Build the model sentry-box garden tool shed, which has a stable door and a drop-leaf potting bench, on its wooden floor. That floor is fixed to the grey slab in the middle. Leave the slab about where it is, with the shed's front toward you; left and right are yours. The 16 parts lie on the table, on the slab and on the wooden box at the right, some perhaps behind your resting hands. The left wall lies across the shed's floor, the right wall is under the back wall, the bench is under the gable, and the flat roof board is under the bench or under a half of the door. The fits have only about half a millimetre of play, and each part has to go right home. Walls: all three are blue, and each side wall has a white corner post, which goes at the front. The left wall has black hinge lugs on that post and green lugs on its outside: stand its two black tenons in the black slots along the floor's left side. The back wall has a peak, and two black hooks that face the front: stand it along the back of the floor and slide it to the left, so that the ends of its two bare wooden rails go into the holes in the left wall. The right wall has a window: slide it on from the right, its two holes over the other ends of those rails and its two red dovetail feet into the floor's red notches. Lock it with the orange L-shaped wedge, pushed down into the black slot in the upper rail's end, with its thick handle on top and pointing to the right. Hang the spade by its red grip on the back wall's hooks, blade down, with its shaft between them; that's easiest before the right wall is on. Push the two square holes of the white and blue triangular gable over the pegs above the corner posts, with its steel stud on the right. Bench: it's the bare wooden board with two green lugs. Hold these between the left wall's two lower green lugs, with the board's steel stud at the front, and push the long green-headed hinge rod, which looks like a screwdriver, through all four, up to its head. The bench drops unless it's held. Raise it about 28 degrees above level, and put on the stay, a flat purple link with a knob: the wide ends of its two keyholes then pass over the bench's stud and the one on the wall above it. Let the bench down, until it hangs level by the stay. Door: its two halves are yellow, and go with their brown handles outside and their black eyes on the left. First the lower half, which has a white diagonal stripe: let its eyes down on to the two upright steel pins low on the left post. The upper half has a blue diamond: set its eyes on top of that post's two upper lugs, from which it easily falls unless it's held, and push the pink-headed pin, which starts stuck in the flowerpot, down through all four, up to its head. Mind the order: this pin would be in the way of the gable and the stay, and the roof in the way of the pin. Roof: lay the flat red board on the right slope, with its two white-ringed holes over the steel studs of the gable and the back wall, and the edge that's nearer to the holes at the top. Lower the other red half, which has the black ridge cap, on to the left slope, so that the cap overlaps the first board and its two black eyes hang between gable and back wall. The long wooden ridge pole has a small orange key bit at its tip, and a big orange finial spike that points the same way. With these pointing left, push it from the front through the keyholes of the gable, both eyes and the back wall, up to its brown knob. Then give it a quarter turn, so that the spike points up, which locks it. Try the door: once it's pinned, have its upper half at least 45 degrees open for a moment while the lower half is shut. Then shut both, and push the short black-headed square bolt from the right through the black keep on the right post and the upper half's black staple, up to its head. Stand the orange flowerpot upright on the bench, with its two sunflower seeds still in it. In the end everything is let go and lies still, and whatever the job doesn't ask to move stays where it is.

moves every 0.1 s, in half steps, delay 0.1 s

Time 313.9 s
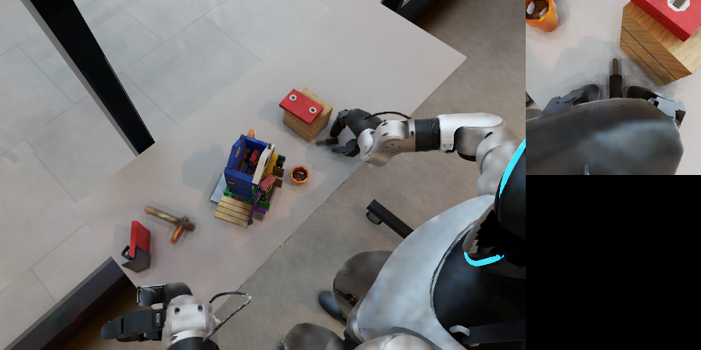C565 R542673351450587501494496600027e591623324 L449637248404500472501600497042e489582224

R493496501
R496498501
R496498501
R496498501
R496498501500500500482
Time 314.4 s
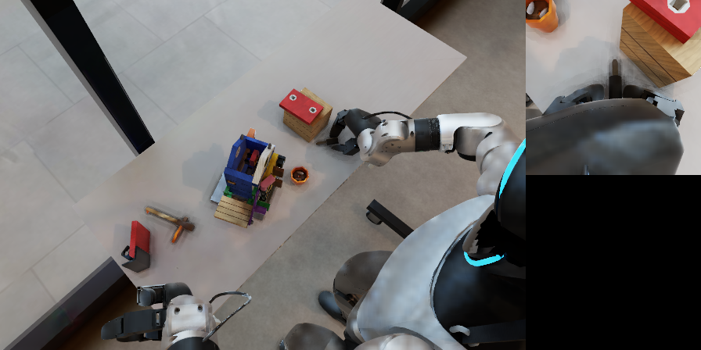C565 R541673351450587501494495600020e591623324 L449637248404500472501600497042e489582224

R497498500499500501482
R500500500499500501491
R501500499499500501492
R501500499500502500492
R501496499
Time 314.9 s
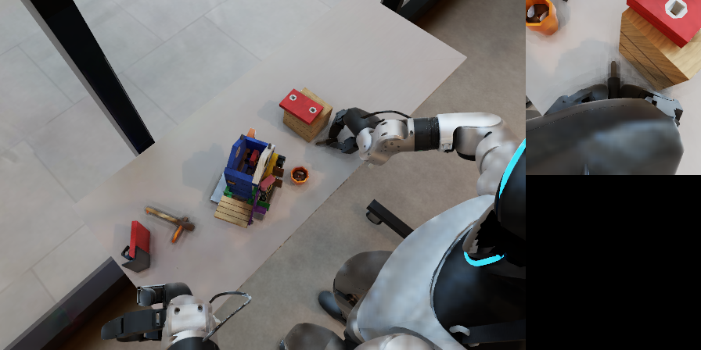C565 R541673351449586501493495600013e591623325 L449637248404500472501600497042e489582224

R501490499
R500478497
R500468500
R499476499
R496486499
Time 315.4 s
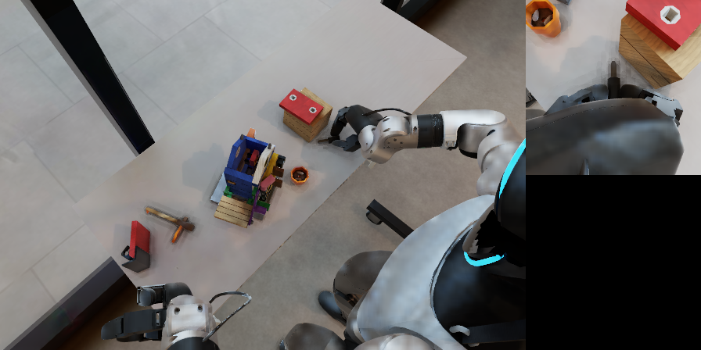C565 R541670351450587501494495600013e591622325 L449637248404500472501600497042e489582224

R496494501
R497496503
R497496503
R499496501
R499496501
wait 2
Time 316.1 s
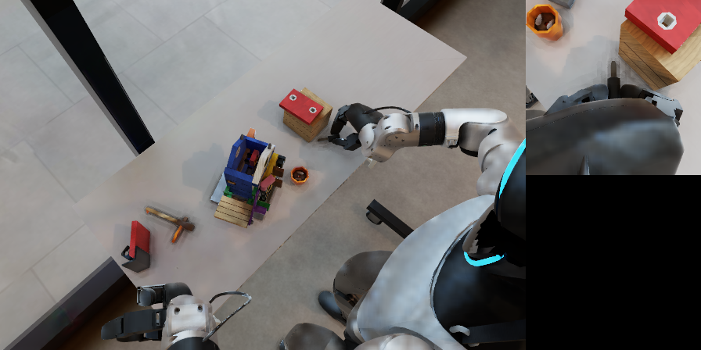C565 R541669351450587501494495600013e592622325 L449637248404500472501600497042e489582224

hold
R500490497500498500492
R500482497
R500454483499482501492
R498432469496468504492
R484410452493444510492
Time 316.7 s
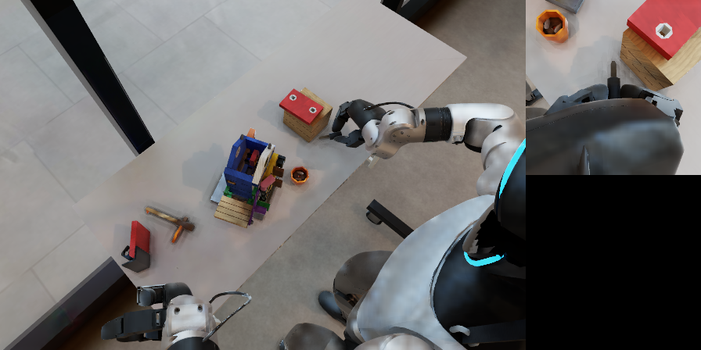C565 R541665350450586500492495600013e593619326 L449637248404500472501600497042e489582224

R464404434487426513492
R447418445488412514492
R430438451487404515492
R413476476491404514492
R402502497493406513492
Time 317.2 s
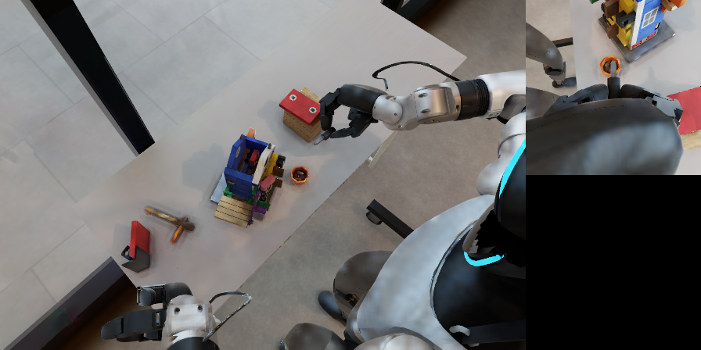C565 R531644339452579461435498576013e597604329 L449637248404500472501600497042e489582224

R412526513494424508492
R430536520499440504492
R460530516501466501492
R481518512503484500492
R498506507
